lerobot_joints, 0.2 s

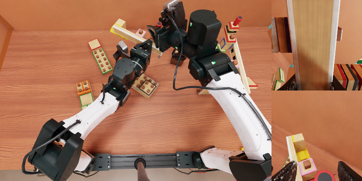R joints 20 88 86 -15 -15 -5, 442 -43 380, 79 55 -28, 58 -82 1, 45. L joints -33 95 56 39 -2 -90, 431 -27 288, 86 -52 1, -1 1 100, 31. Camera 60 34 796, 34 -1 -94, -3 -100 0
{"right_j1.pos": 20.1, "right_j2.pos": 87.9, "right_j3.pos": 86.2, "right_j4.pos": -15.4, "right_j5.pos": -14.9, "right_j6.pos": -5.0, "right_grip.pos": 47, "left_j1.pos": -33.4, "left_j2.pos": 94.5, "left_j3.pos": 55.7, "left_j4.pos": 39.4, "left_j5.pos": -2.1, "left_j6.pos": -90.2, "left_grip.pos": 32}

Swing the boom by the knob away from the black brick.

{"right_j1.pos": 20.1, "right_j2.pos": 88.0, "right_j3.pos": 86.1, "right_j4.pos": -15.4, "right_j5.pos": -14.2, "right_j6.pos": -4.3, "right_grip.pos": 47, "left_j1.pos": -33.4, "left_j2.pos": 94.5, "left_j3.pos": 55.8, "left_j4.pos": 38.0, "left_j5.pos": -2.0, "left_j6.pos": -90.4, "left_grip.pos": 22}
